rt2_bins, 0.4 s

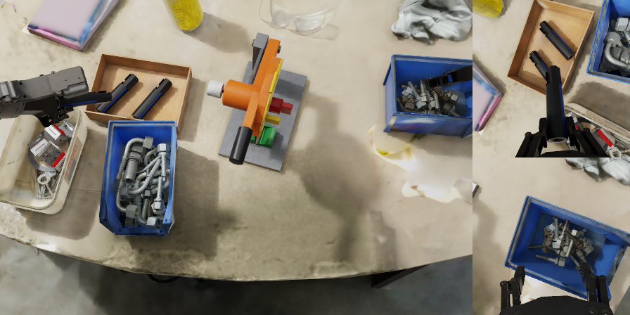R 606 -384 183, 33 20 -92, 33 -94 -9, 71. L 566 328 167, 40 -33 -86, -91 -28 -32, 25. Camera 118 9 1100, 34 0 -94, 0 -100 0

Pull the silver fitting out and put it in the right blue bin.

0 128 128 128 128 128 128 0 159 86 106 76 161 198 255
